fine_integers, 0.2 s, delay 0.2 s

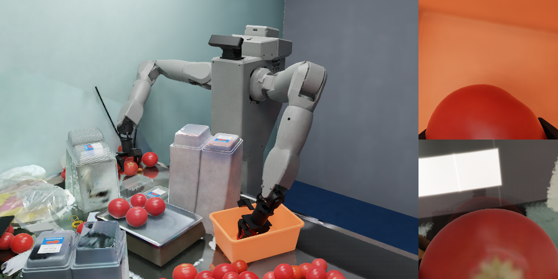R 387 -428 36, 10 23 -97, 98 -17 6, 85. L 544 412 49, 9 -41 -91, -94 26 -21, 63. Base. Head 0 54. Camera 1649 1140 913, -73 -60 -34, -63 77 0
38666,-42815,3622,-23000,-19429,-3450,8530,54359,41240,4859,17162,-23478,5821,6280,0,0,0,0,9459

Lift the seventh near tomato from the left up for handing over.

38914,-42651,3726,-23000,-19448,-3487,5467,54619,41000,4263,17173,-23479,5935,9000,0,0,0,0,9460
